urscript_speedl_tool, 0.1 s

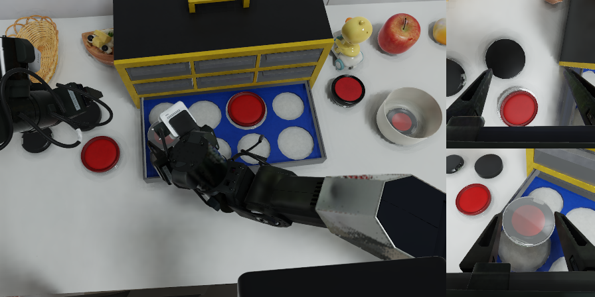R -101 573 231, -60 47 65, 77 9 64, 60. L -268 572 292, 12 85 51, 93 -28 24, 85. Camera 656, 0 94 34, 100 0 0

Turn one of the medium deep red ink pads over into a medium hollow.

speedl(in_tool([-0.033, 0.024, 0.026, -0.03, -0.06, -0.11]), a=5) # right
rq_move(128) # right
speedl(in_tool([0.003, -0.052, 0.054, 0.48, 0.48, 0.60]), a=5) # left
rq_move(16) # left
